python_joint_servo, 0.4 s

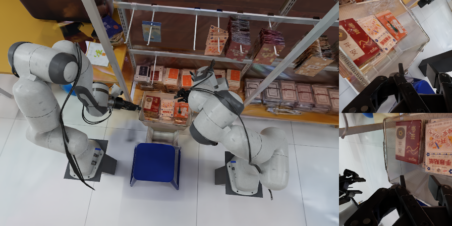R joints -95 -52 128 -130 121 103 134, 398 -43 435, -6 78 -62, -13 -62 -77, 41. L joints -11 21 -4 -156 -110 126 -55, 304 201 454, 10 -83 -55, -57 -50 66, 40. Camera -159 -25 1583, 37 2 -93, 9 -100 1
right.servo_j([-1.664, -0.914, 2.239, -2.263, 2.107, 1.791, 2.345])
right.gripper.move(0.041)
left.servo_j([-0.188, 0.368, -0.070, -2.729, -1.920, 2.205, -0.963])
left.gripper.move(0.040)

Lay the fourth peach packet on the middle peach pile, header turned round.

right.servo_j([-1.667, -0.924, 2.238, -2.257, 2.108, 1.784, 2.346])
right.gripper.move(0.040)
